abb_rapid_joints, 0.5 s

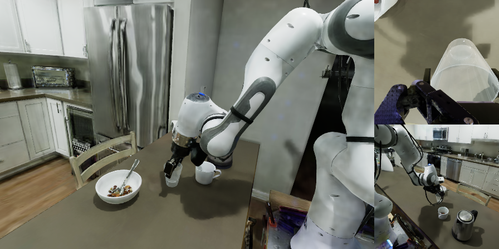R joints 18 4 -19 -145 -23 165 21, 525 -9 96, 27 -14 -95, 0 99 -15, 76. Camera 228 555 530, 38 -86 -34, -90 -43 8
MoveAbsJ [18.2,3.5,-19.1,-145.4,-23.3,164.7,20.5], vmax, fine, tool0;
g_MoveTo 75.6;

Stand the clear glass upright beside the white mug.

MoveAbsJ [18.3,1.0,-18.9,-146.5,-22.6,162.4,19.8], vmax, fine, tool0;
g_MoveTo 35.6;
